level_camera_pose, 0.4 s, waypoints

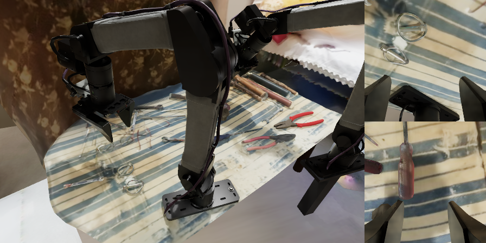R 210 371 758, -28 77 57, 90 0 44, 41. L -177 383 439, -13 99 7, 50 0 87, 66. Camera 523, 0 63 78, 100 0 0
R553593440472577557590500544041 L456596360487599507550500587066

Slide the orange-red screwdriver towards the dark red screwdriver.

R553594439473578556590499544042
